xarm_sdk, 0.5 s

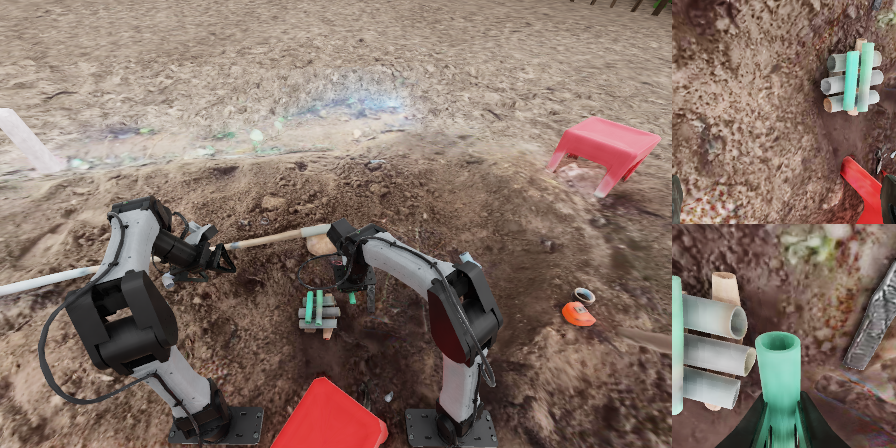R 311 -42 108, 8 7 -99, 20 -98 -5, 14. L 298 302 201, 7 -50 -86, -3 -86 50, 96. Camera -90 8 835, 66 -1 -75, 1 -100 2
right.set_servo_cartesian([310.6, -41.9, 108.2, -177.1, -5.1, 11.5])
right.set_gripper_position(123)
left.set_servo_cartesian([298.4, 302.5, 201.2, 149.8, -4.1, 0.7])
left.set_gripper_position(832)

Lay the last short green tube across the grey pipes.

right.set_servo_cartesian([303.3, 6.3, 93.2, -176.8, -3.6, 0.6])
right.set_gripper_position(62)
left.set_servo_cartesian([298.5, 302.5, 201.1, 149.8, -4.2, 0.7])
left.set_gripper_position(831)
